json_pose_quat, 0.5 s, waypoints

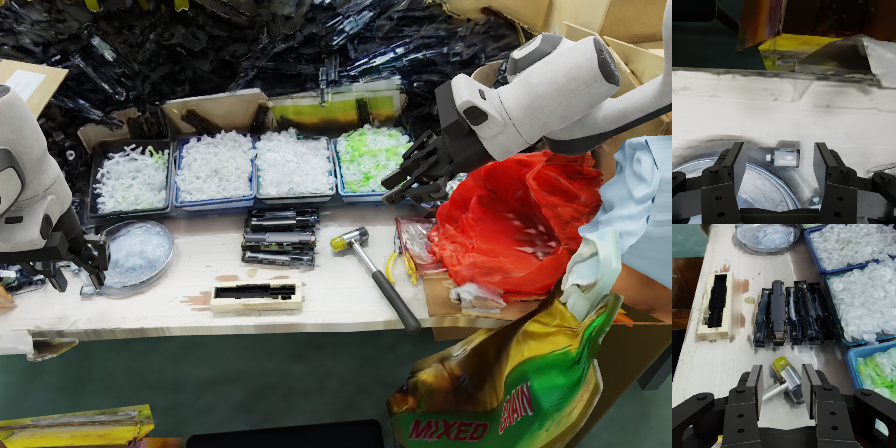R 497 -142 144, 8 76 -65, 99 -10 0, 28. L 435 345 56, -2 0 -100, 0 100 0, 46. Camera -124 -13 727, 69 -4 -72, -8 -100 -2
{"right": {"position": [0.497, -0.142, 0.144], "rotation": [0.282, -0.674, -0.607, -0.313], "gripper": 0.028}, "left": {"position": [0.435, 0.345, 0.056], "rotation": [0.010, 0.000, -1.000, 0.001], "gripper": 0.046}}

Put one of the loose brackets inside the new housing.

{"left": {"position": [0.437, 0.349, 0.050], "rotation": [0.002, 0.000, -1.000, -0.004]}}
